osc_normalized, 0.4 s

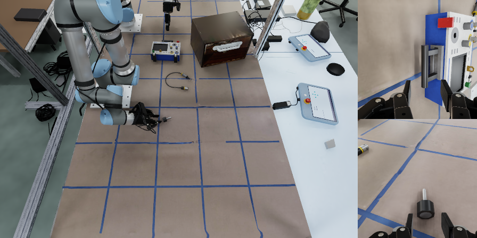R 314 -597 44, 75 28 -60, 35 -94 0, 40. L 353 165 98, -5 -71 -71, -5 -71 71, 43. Camera 436 -1136 1006, 0 49 -87, 100 -1 0

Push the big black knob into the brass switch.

[0.022, 0.007, -0.023, 0.007, -0.013, -0.006, 0.08, 0.000, 0.000, 0.000, 0.000, 0.000, 0.000, 0.05]
